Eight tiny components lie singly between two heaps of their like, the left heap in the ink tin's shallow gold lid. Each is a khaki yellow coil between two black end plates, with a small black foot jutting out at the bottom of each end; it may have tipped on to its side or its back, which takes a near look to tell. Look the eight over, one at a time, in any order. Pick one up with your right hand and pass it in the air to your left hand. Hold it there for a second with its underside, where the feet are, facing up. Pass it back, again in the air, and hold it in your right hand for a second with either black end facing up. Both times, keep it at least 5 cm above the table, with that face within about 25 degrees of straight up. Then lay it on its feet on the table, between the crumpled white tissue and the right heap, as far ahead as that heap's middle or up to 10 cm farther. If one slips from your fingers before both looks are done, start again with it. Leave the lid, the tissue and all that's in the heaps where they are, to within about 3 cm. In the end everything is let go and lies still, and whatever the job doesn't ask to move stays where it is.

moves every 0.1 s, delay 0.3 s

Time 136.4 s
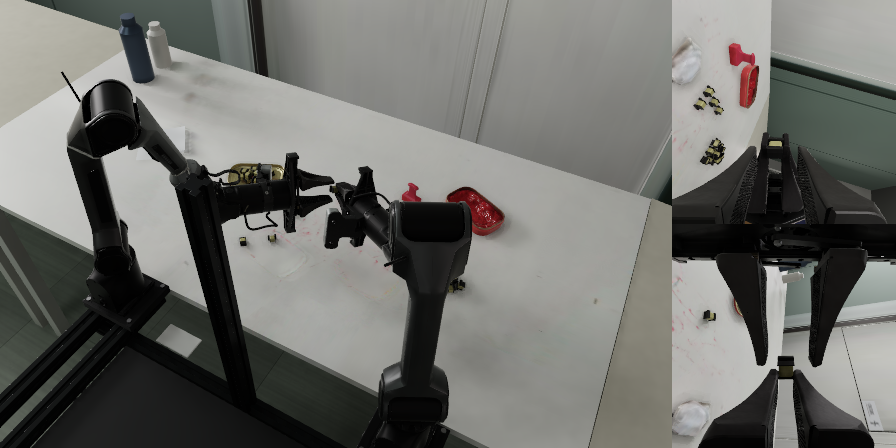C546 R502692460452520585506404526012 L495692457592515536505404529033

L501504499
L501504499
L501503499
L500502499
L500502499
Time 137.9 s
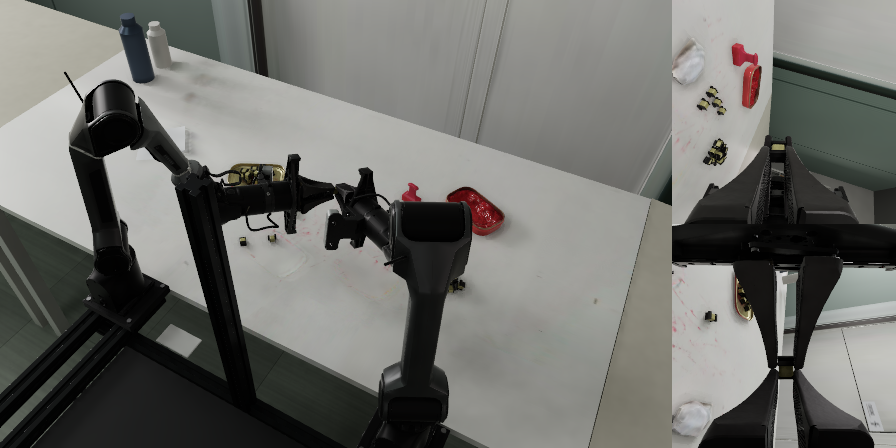C546 R502692460452520585506404526012 L496693457592516536506404529012

R500500500500500500522 L500500500500500500504
R500500500500500500522
R500500500500500500513 L497499498
L494499497
L489498496515502506500
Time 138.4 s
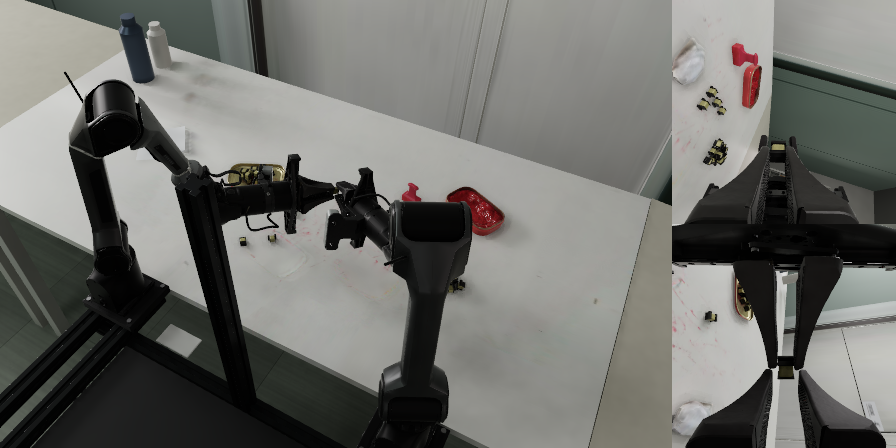C546 R502692460452520585506404526033 L496693457592516536506404529012

L485497495530504511500
L486496496545507517500
L489497497553508520500
L492497499557509521500
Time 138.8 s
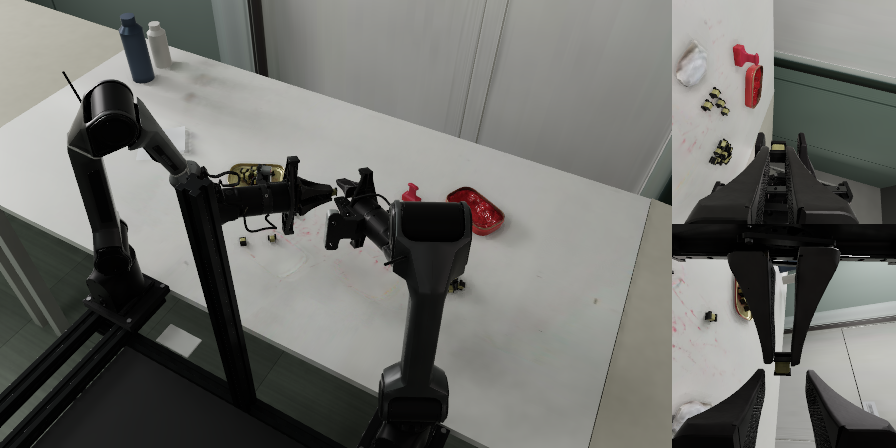C546 R502692460452520585506404526034 L494693455592517536512402516012

L494498499558509522500
L495498500558509522500
L495498500558509522500
L496498500555509521500
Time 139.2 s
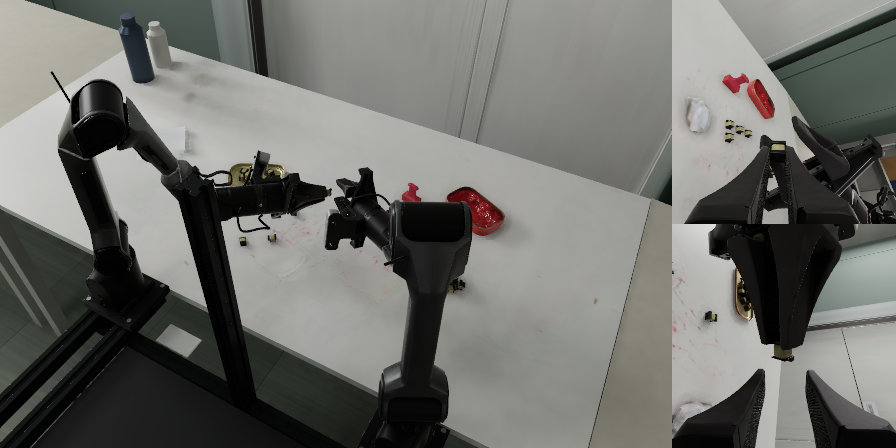C546 R502692460452520585506404526034 L492692454592518535533417455012

L496498500551509520500
L496498500538507515500
L497497500527505510500
L497497501514502504500
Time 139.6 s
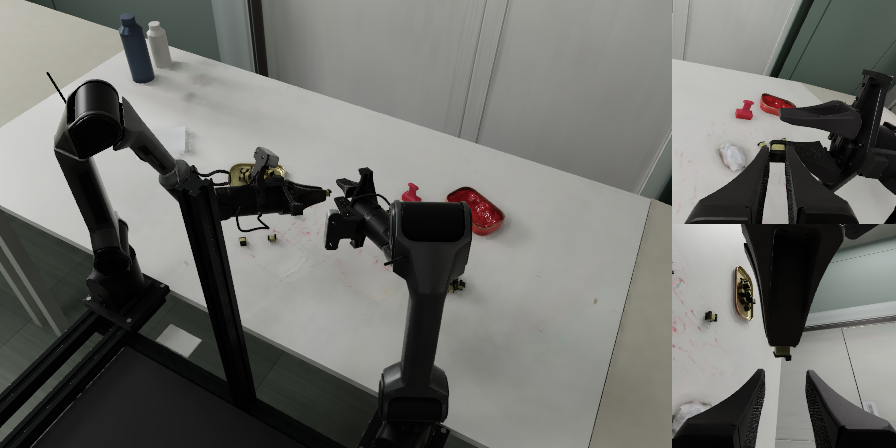C546 R502692460452520585506404526034 L492691453592520535540471413012

L498496501506500501500
L498496501
L498496501
L498496501
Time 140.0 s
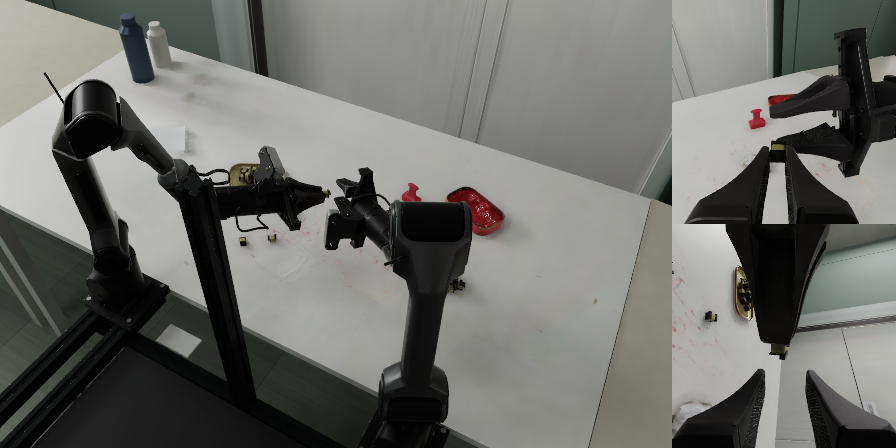C546 R502692460452520585506404526034 L492692453591521534536497407012

L498496500
L498497500
L498498500
hold
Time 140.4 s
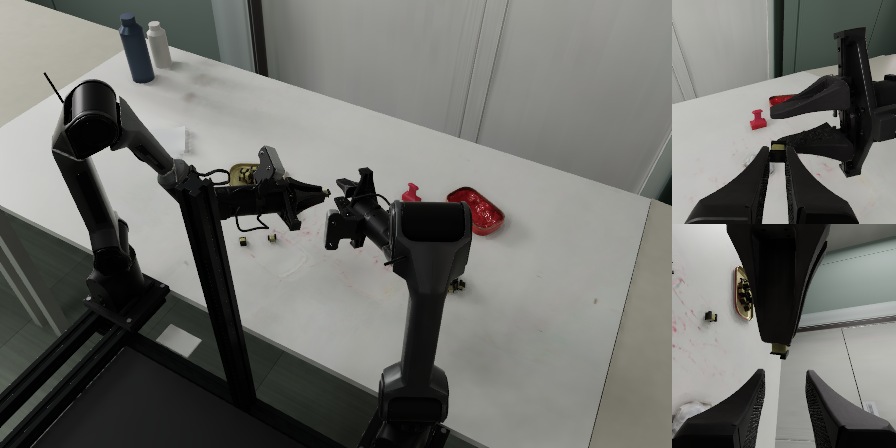C546 R502692460452520585506404526034 L492691453591521535536497407012

hold
hold
hold
hold
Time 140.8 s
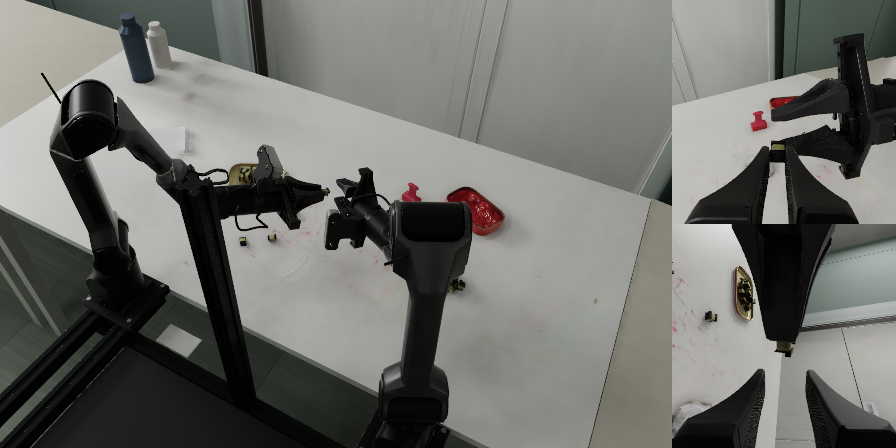C546 R502692460452520585506404526034 L492691453591520535537497407012

hold
hold
hold
hold
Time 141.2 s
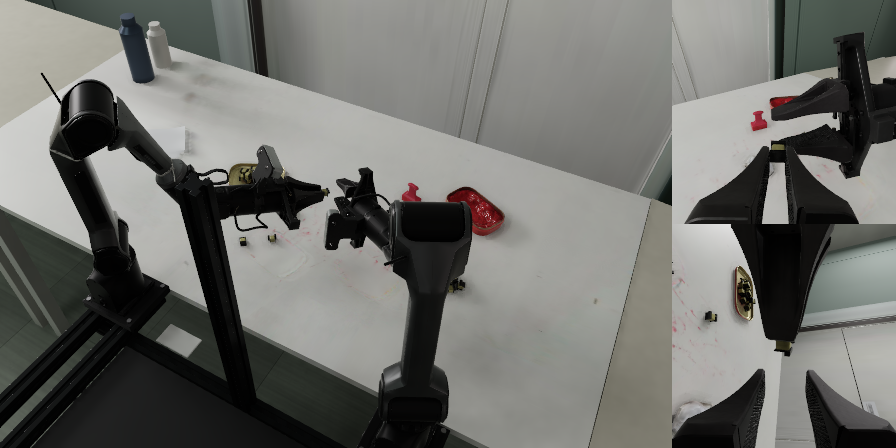C546 R502692460452520585506404526034 L492691453591520535537497407012

hold
hold
L500500500495499498500
L500500500490499496500
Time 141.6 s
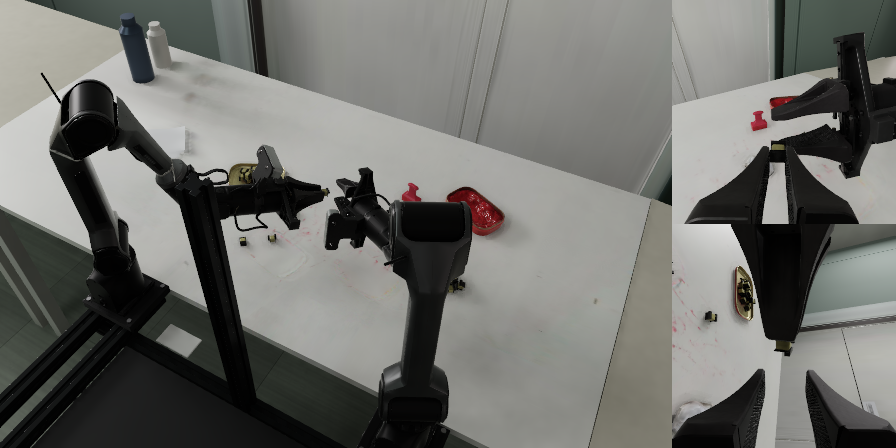C546 R502692460452520585506404526034 L492691453591520535537497407012

L500500501476496490500
L500500501466494486500
L501500501455493482500
L501501501450492480500
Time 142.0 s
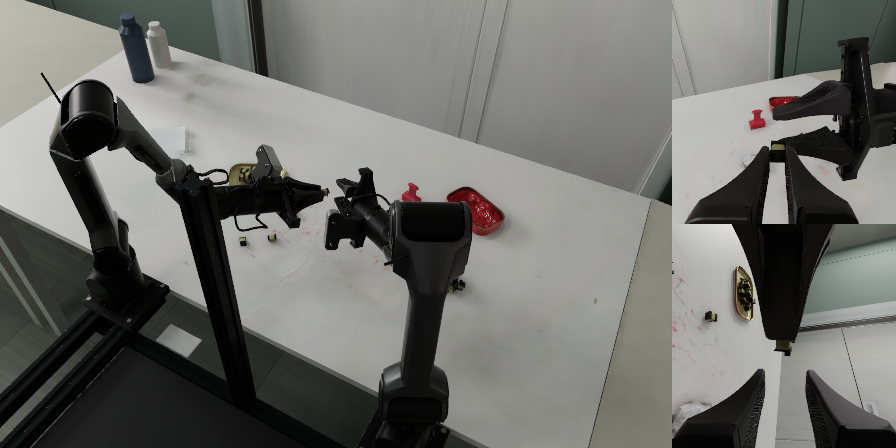C546 R502692460452520585506404526034 L491691453591520535539484409012

L502503501446492479500
L503504501445492480500
L504505501444493480500
L504505501445493480500
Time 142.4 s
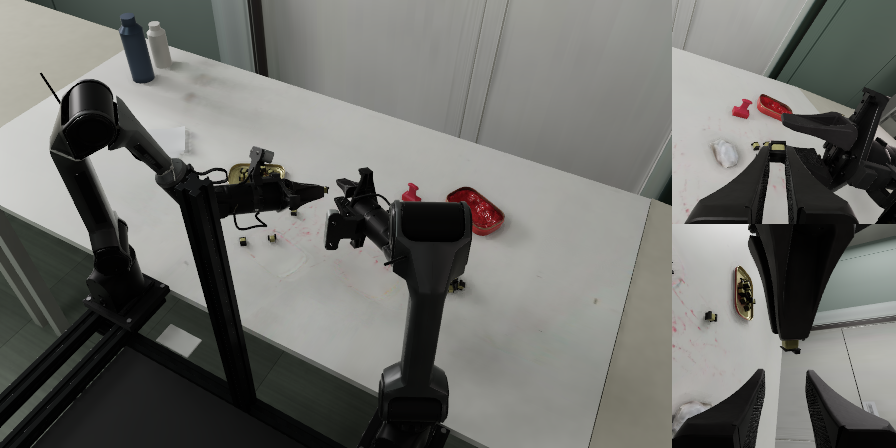C546 R502692460452520585506404526034 L491690454592517536537432437012

L507504502445493480500
L510503503446493480500
L513502504462496486500
L515501504479498491500
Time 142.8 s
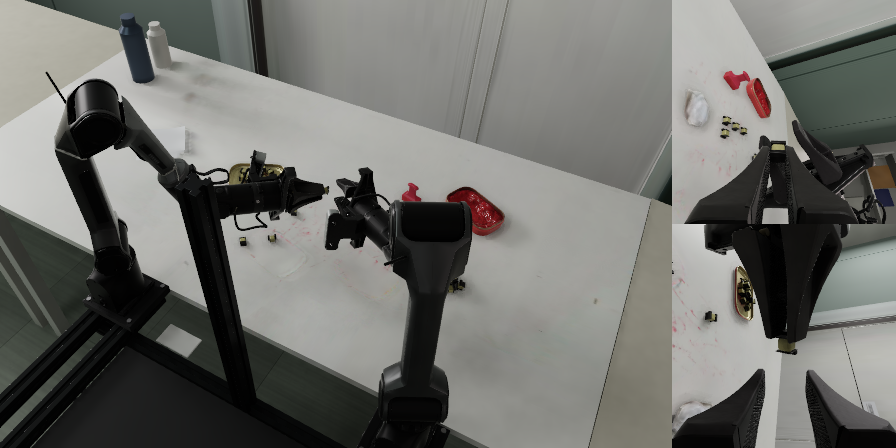C546 R502692460452520585506404526034 L491692455592517535520402496012

L512501503493500496500
L509501502
L506501502
L505500501
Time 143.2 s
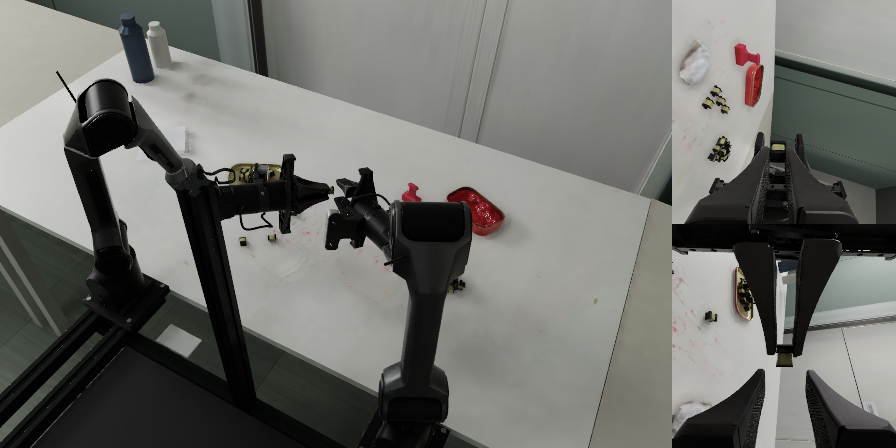C546 R502692460452520585506404526034 L494693457592517535506405530012

L504500500
L504500500
L504501501
L503500500
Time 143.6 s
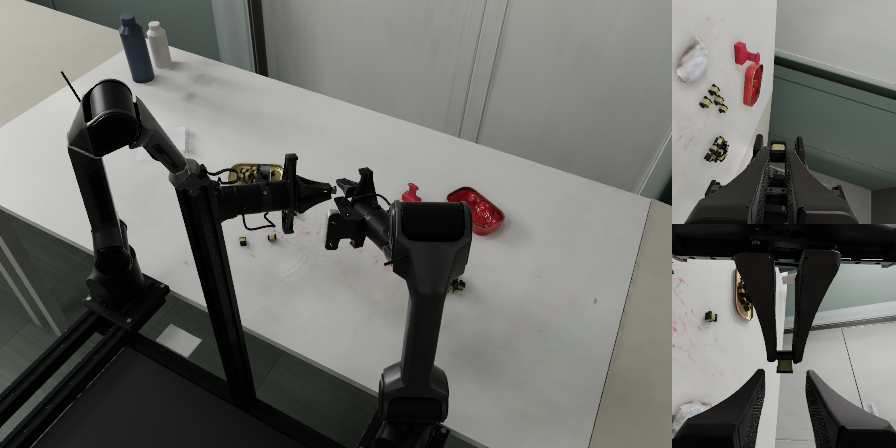C546 R502692460452520585506404526034 L495693457592517535506405531012

hold
hold
hold
hold
R500500500500500500474
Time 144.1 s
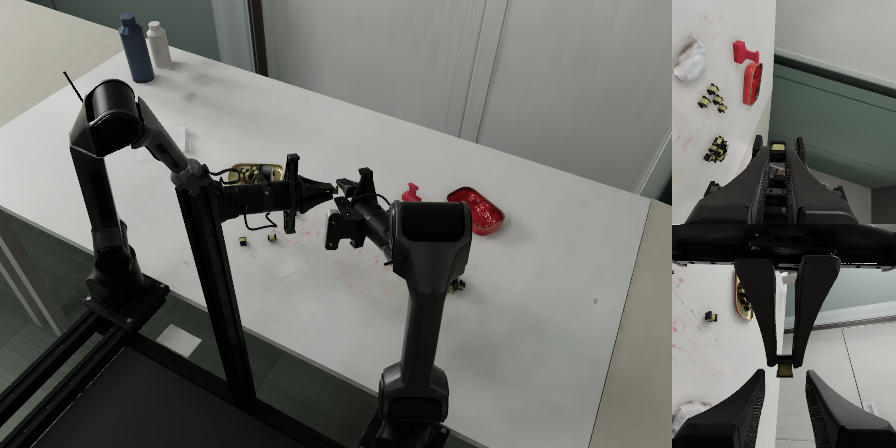C546 R502692460452520585506404526034 L495693457593516534506405530012

R500500500500500500474
R500500500500500500488
hold
hold
hold
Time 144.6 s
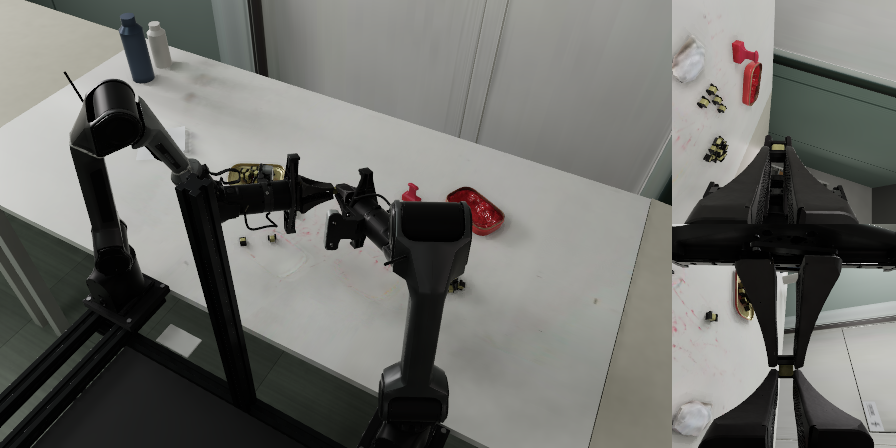C546 R502692460452520585506404526012 L496693457593516534506405530012

R500500500500500500504 L500501500500500500522
L499501500500500501522
L494500500500500501513
L489499499
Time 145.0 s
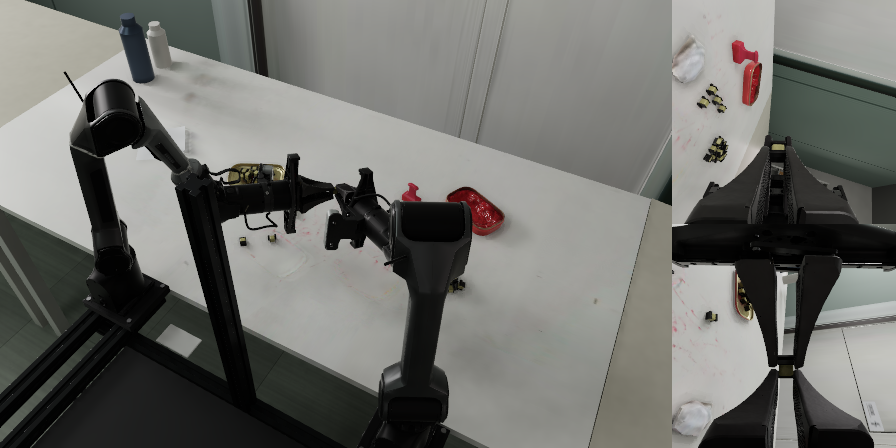C546 R502692460452520585506404526012 L496693457593516534506405529021

L473497505500496501500
L459496511499493501500
R500498500498501504500 L449496527499486501500
R500496500496502509500 L444496539500482500500
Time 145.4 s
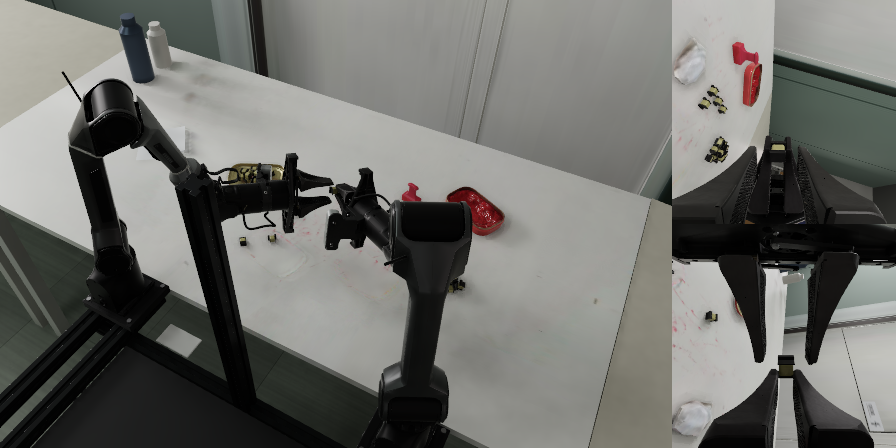C546 R502692460452520585506404526012 L493693457592516535506405529033

R500494500491505522500 L445497549500478500500
R500491500487506533500 L447498554500477500500
R501488500483508544500 L450497557500476500500
R501487500480509551500 L452498558500476500500
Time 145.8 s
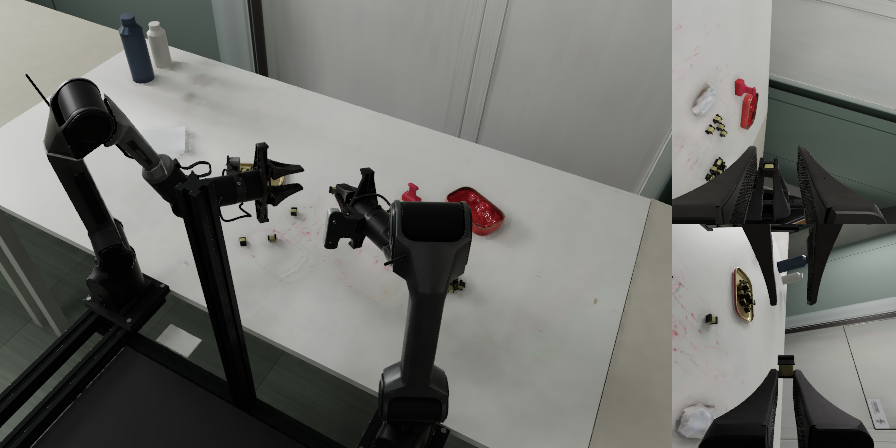C546 R502692460452520585515406531012 L475692469584517552501404529033

R501488500479508555500 L458499552500479500500
R500487500479507556500 L465500548500482500500
R500487500481506552500 L475502535500487500500
R500489501482505548500 L483503524499491500500
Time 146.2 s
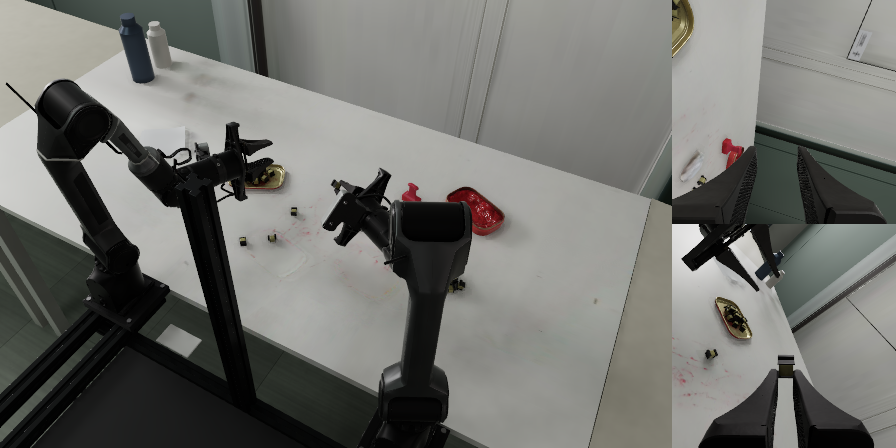C546 R503691461452515587561435545012 L459690487567515573492404527033

R500491500487503536500 L491502513499495500500
R500492500492502526500 L496500506
R499494500496501514500 L498501503
R499496500498501507500 L498502502
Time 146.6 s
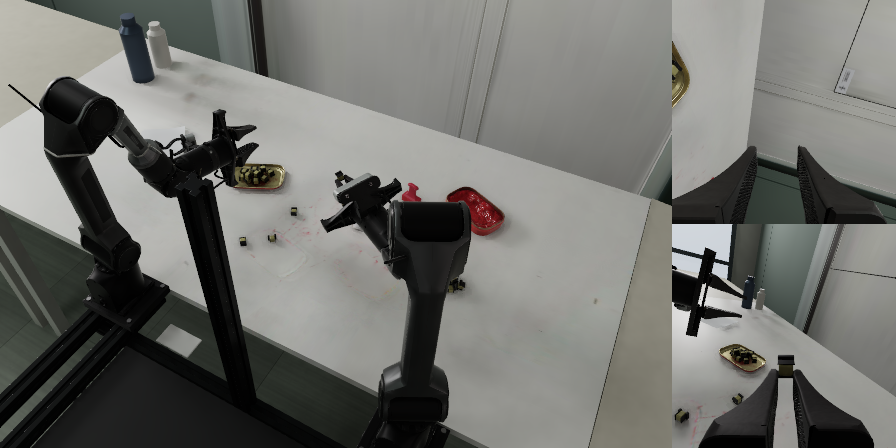C546 R504688461453508588587487548012 L453690496558515580490404526033

R499498500 L498502502
R499498500 L498502502
R499498500 L499502501
R499498499 L499502501
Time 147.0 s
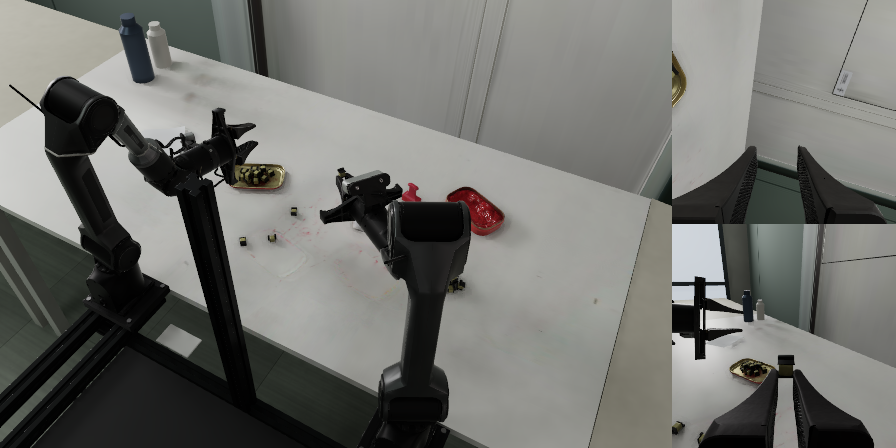C546 R504688461453506588588499547012 L452690496558515580489404526033

hold
hold
hold
hold
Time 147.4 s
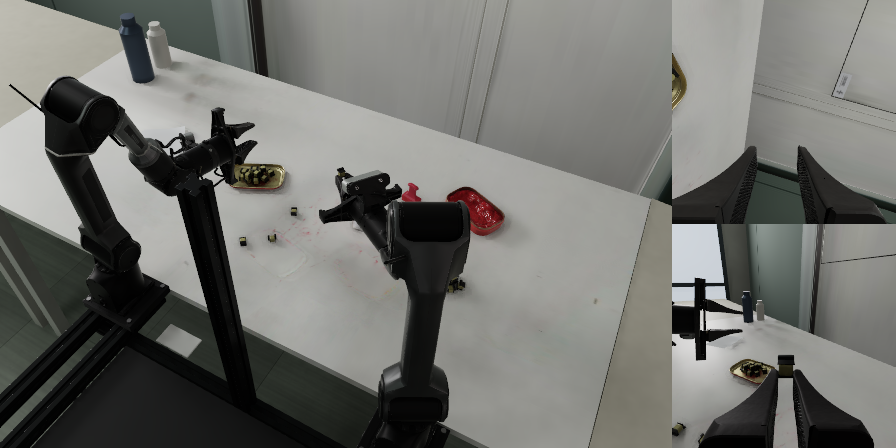C546 R504688461453506588588500547012 L452690497557515581489404526033

hold
hold
hold
hold
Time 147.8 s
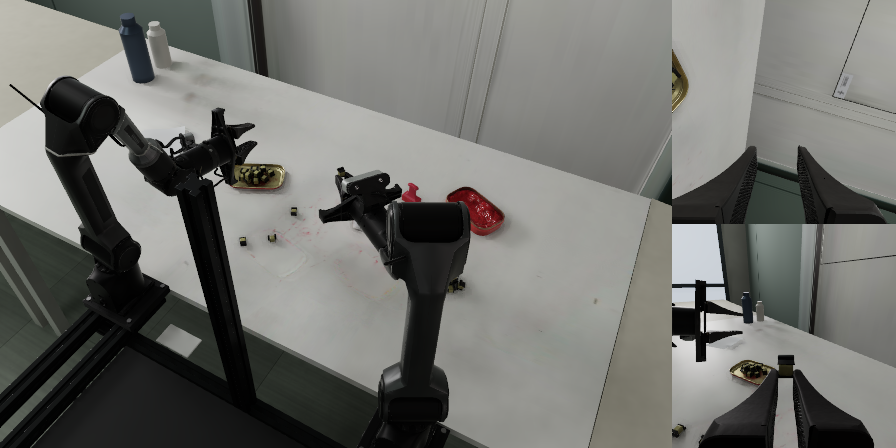C546 R504687461453506588588499547012 L452691497557516581489404526033

hold
hold
hold
hold
